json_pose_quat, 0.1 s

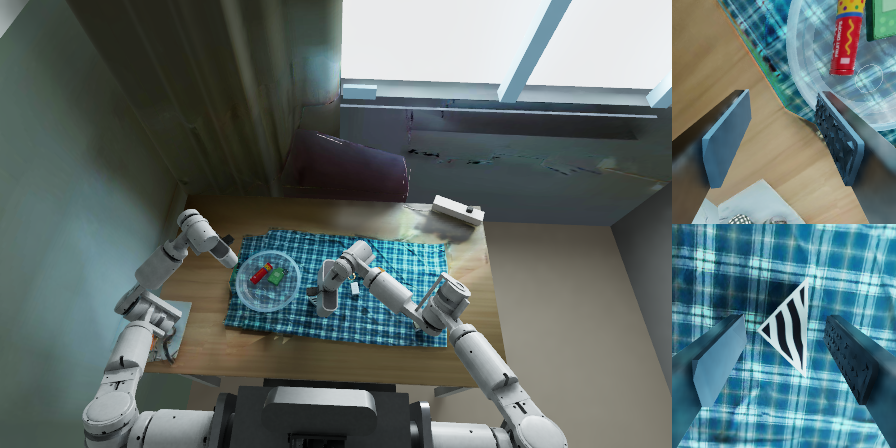R 416 50 26, 0 26 -97, 100 4 1, 52. L 512 354 133, 8 -6 -99, -63 -77 -1, 41. Camera 22 -21 1288, 49 1 -87, 4 -100 1
{"right": {"position": [0.416, 0.050, 0.026], "rotation": [0.089, -0.687, -0.715, -0.093], "gripper": 0.052}, "left": {"position": [0.512, 0.354, 0.133], "rotation": [0.014, 0.941, -0.336, 0.048], "gripper": 0.041}}

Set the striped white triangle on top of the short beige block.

{"right": {"position": [0.416, 0.051, 0.023], "gripper": 0.012}}
